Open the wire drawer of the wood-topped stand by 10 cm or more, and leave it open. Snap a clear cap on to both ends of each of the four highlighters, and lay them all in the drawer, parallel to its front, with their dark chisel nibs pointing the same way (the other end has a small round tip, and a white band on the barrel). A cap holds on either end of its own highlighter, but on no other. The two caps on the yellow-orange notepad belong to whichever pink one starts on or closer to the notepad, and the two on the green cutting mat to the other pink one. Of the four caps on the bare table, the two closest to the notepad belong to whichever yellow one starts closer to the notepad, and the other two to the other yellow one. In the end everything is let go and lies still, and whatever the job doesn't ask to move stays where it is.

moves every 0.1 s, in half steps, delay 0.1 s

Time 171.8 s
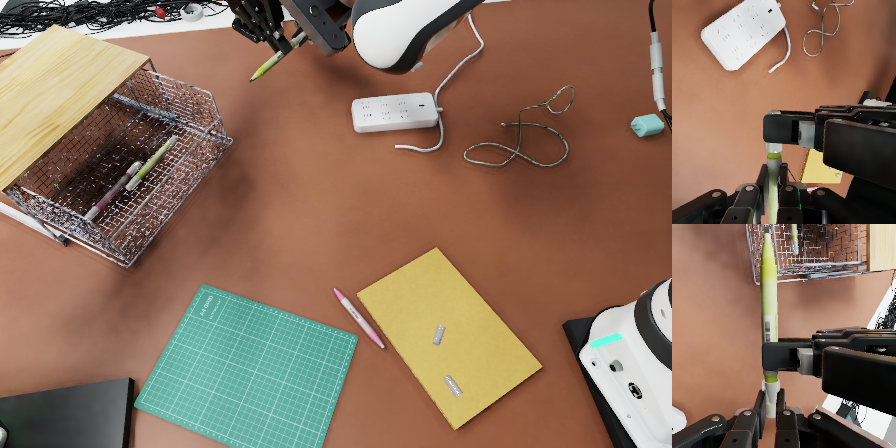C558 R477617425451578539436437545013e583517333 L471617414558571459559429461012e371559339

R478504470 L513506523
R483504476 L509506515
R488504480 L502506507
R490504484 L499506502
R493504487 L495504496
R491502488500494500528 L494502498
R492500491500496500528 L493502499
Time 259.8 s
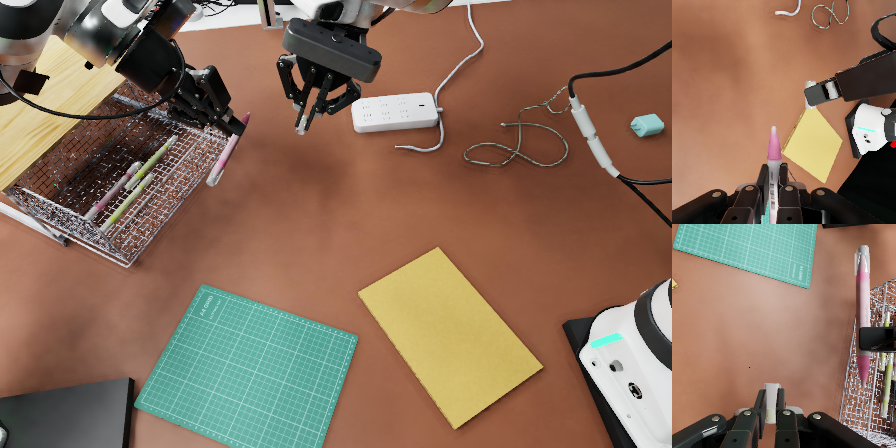C558 R479623377462590478408465519013e582511316 L455617367567571479568429479012e337517305

R437486583494508508490e446536546
R444492571495506506490e452534544
R442494551493506505490
R443496534493506505490
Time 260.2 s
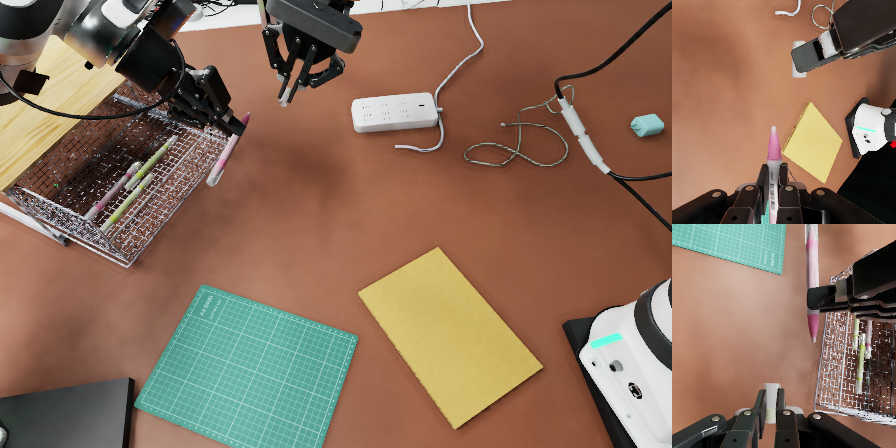C558 R472618388456588480411461524013e577515320 L455617367567571479568429479012e337517305

R442498518495504503490
R452502503495502503490
R463508491
R473510486
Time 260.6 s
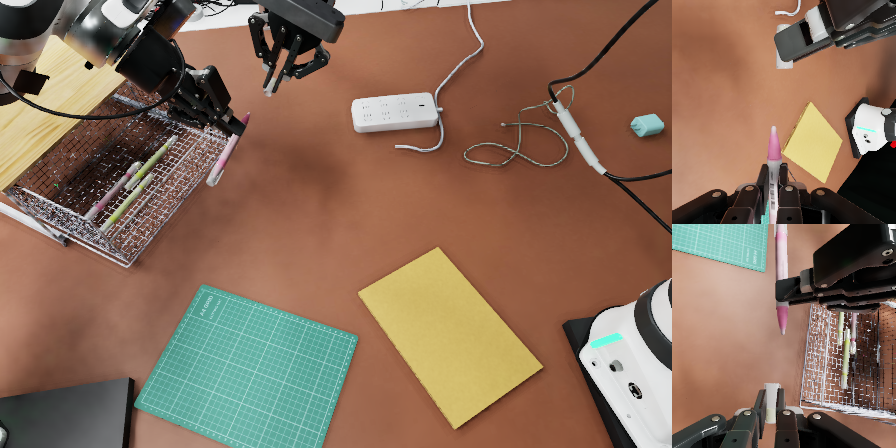C558 R466616391453586480413459527013e574517322 L455617367567571479568429479012e337517305

R478510485
R483510486
R483510486
R482510484
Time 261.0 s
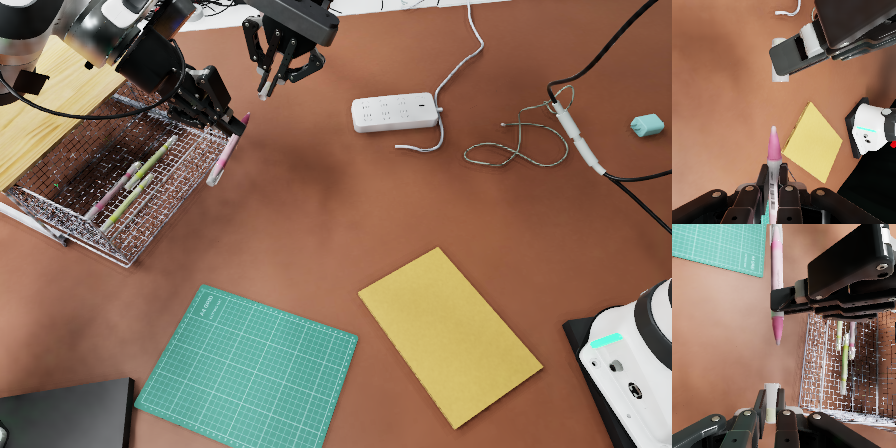C558 R464616389453586479413459528013e573517322 L455617367567571479568429479012e337517305

R486510486
R486510489
R489510494
R491510495
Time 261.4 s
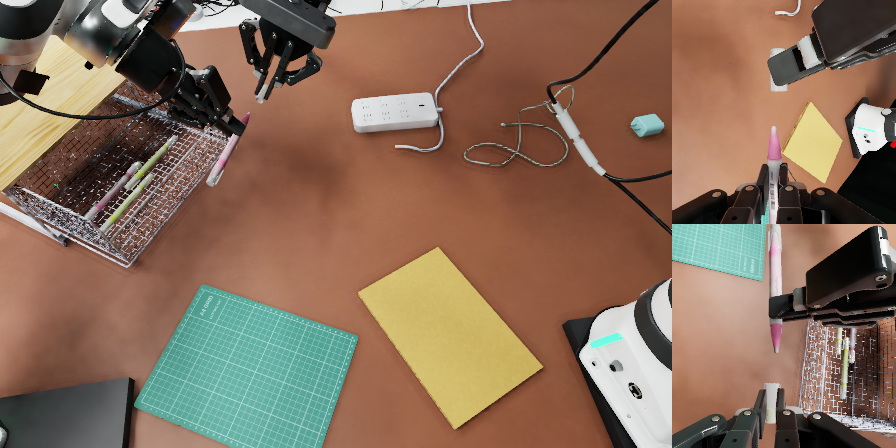C558 R463616388453586478413459527013e573517322 L455617367567571479568429479012e337517305

R491510498
R491510498
R491510498
R493510499
R494508501
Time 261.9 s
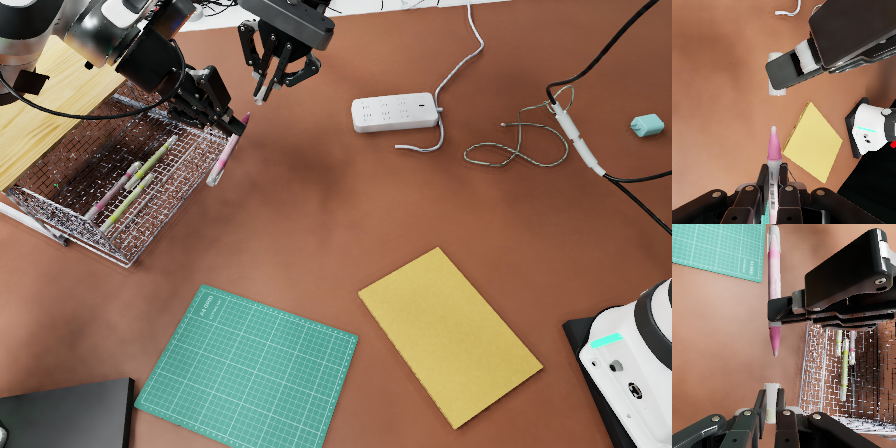C558 R463617387453586478413459528013e573517322 L455617367567571479568429479012e337517305

R496504502
hold
hold
hold
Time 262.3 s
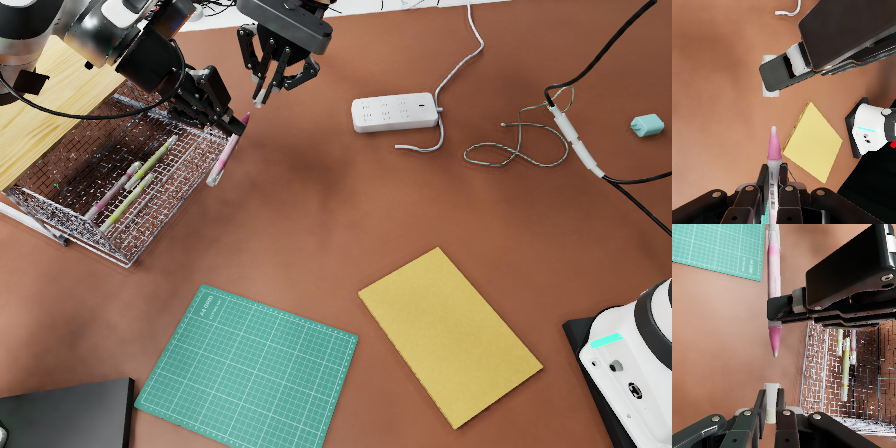C558 R462618387453586478413459528013e572517322 L455617367567571479568429479012e337517305

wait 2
R497494498
R495490493
R493490489
R494492488
R497494490
R501496493
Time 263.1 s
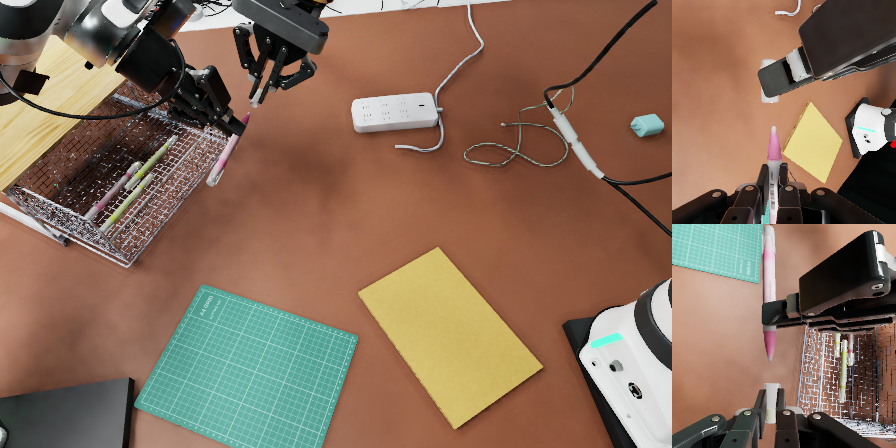C558 R461617386453586478413459528013e572517322 L455617367567571479568429479012e337517305

R504496495
R504496498
R504496498
R504496498
R504496498
R504496498
R504496498
R504496498
R505498497
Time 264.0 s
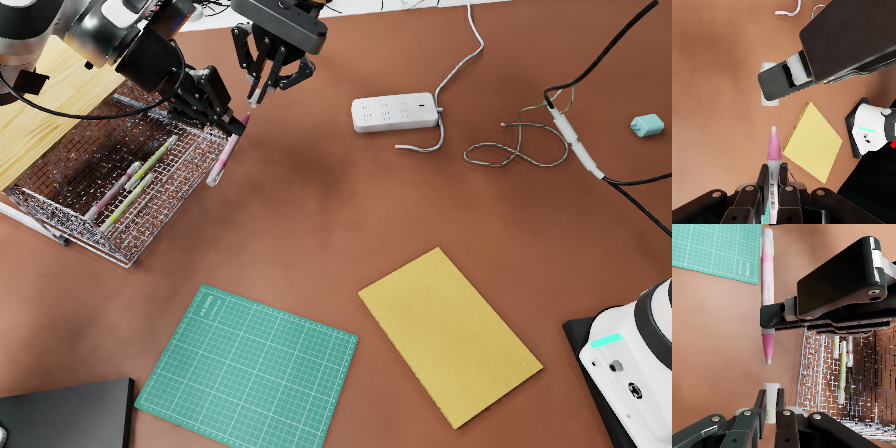C558 R461616386453585478413459528013e572517322 L455617367567571479568429479012e337517305

R505500497
R505502497
R505504497
R505504497
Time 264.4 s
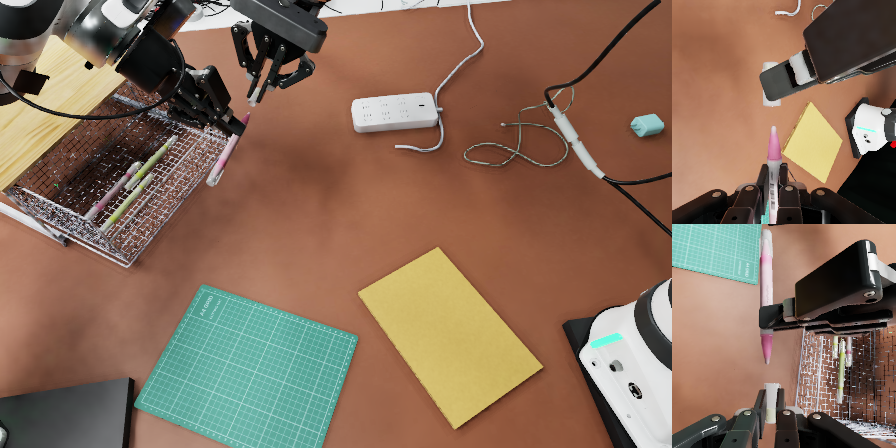C558 R461616386453585479413459528013e572517321 L455617367567571479568429479012e337517305

R505502497
R504502498
hold
hold
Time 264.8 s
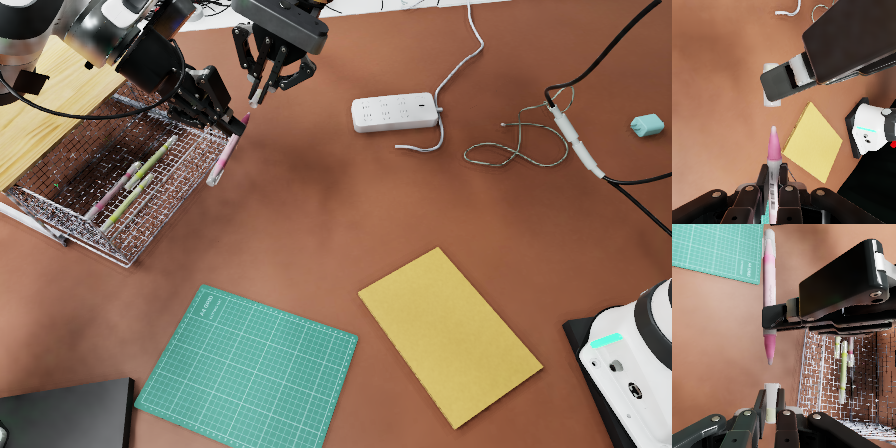C558 R461616386453586479413459528013e572517321 L455617367567571479568429479012e337517305

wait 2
R500500497
R498500493
R496500492
R496498492
R496500492
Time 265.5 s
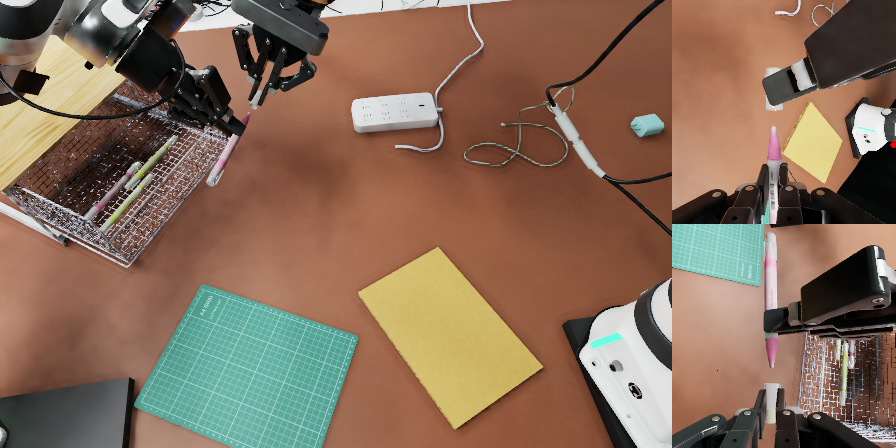C558 R461616385453586478413460528013e573517321 L455617367567571479568429479012e337517305

R496500492
R496500489
R496500486
R494498482
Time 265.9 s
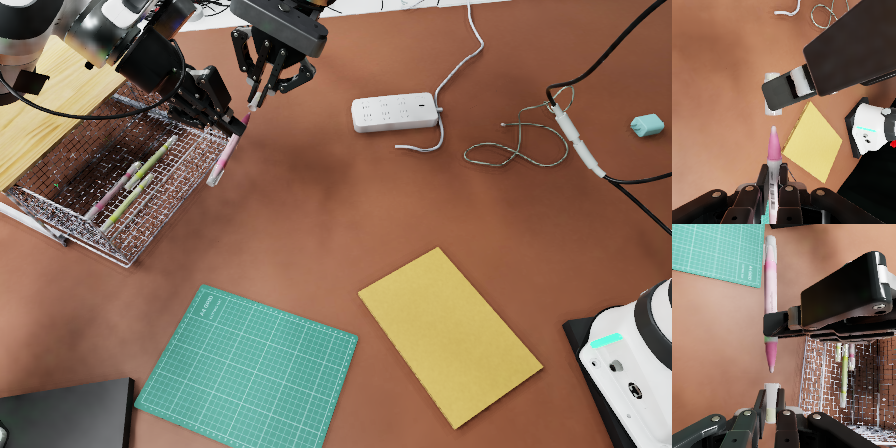C558 R461617384453586478413460528013e573517321 L456617367567571479567429479012e337517305

R492498481
R493498479
R493498479
R492498478
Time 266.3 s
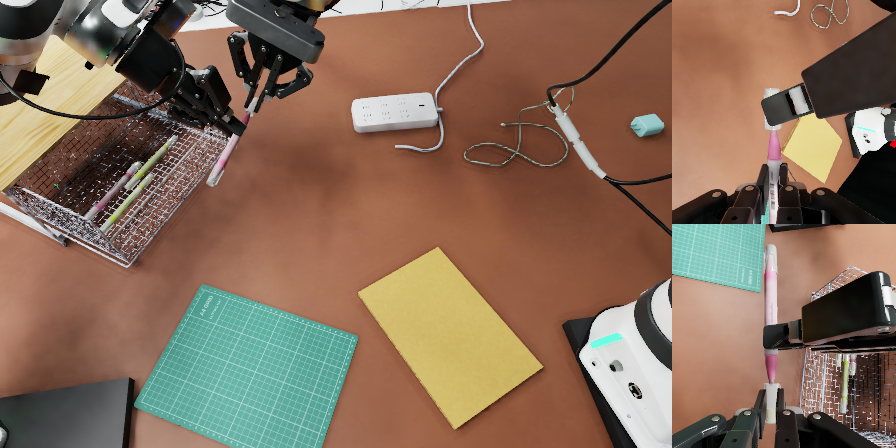C558 R460617381453586478413460528013e573516320 L456617367567571479568429479012e337517305

R493498479
R492496478 L501500506
R492496478 L503500510
R495496483 L503500510
